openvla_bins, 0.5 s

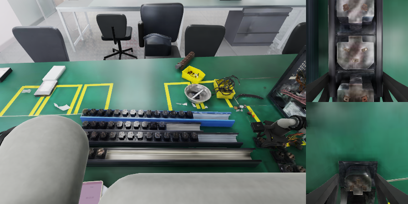R 520 185 723, -19 67 72, 9 -72 69, 49. L -421 227 645, 43 64 64, 0 71 -70, 62. Base. Camera 670, 0 -70 -72

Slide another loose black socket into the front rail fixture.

128 127 128 129 128 128 0 128 128 128 128 128 128 60 128 128 128
